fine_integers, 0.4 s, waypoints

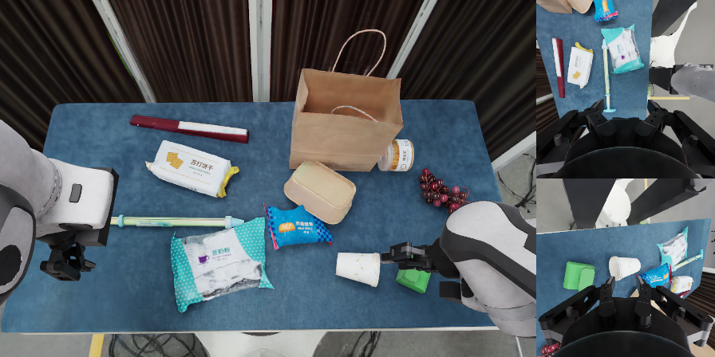R 322 -278 133, 10 48 -87, 16 86 49, 43. L 328 252 316, 0 2 -100, -100 1 0, 85. Camera 190 -12 869, 39 -1 -92, 0 -100 1
32171,-27846,13331,2803,29781,7758,4287,32804,25194,31614,-22002,22285,186,8495

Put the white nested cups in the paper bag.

32095,-24726,7090,2808,29808,8004,4298,32800,25194,31610,-22003,22286,187,8494
